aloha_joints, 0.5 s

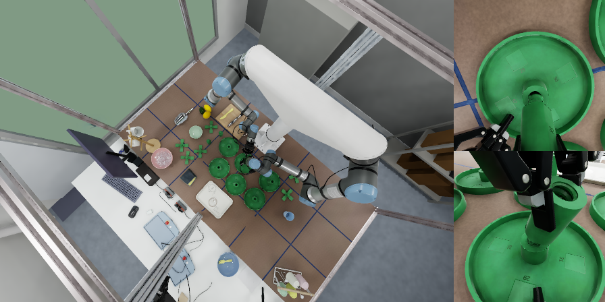R joints -4 -69 93 -43 45 51, 264 -50 20, 65 37 -67, 49 -87 0, 0. L joints -22 -134 -94 -100 -112 -153, 321 -38 106, -7 -25 -97, 96 -27 0, 42. Camera 554 -51 1503, -13 -12 -98, -67 74 0
[-0.380, -2.346, -1.640, -1.739, -1.950, -2.675, 0.47, -0.068, -1.201, 1.624, -0.744, 0.788, 0.892, 0.01]

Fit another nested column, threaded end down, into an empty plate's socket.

[-0.433, -2.213, -1.573, -2.187, -2.097, -2.763, 0.01, -0.068, -1.202, 1.621, -0.743, 0.789, 0.891, 0.00]
